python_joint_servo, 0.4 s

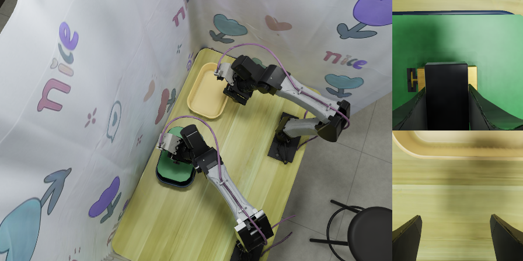R joints -11 69 68 -62 -6 -10, 251 -269 193, 48 1 -88, 0 -100 -1, 59. L joints -36 99 82 -38 -25 -36, 375 20 155, 67 3 -74, 11 -99 5, 30. Camera 234 183 1348, 9 -22 -97, -93 -38 0
right.servo_j([-0.196, 1.197, 1.195, -1.075, -0.097, -0.174])
right.gripper.move(0.059)
left.servo_j([-0.633, 1.732, 1.435, -0.665, -0.437, -0.620])
left.gripper.move(0.030)

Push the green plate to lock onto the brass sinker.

right.gripper.move(0.060)
left.servo_j([-0.633, 1.735, 1.301, -0.546, -0.438, -0.609])
left.gripper.move(0.000)
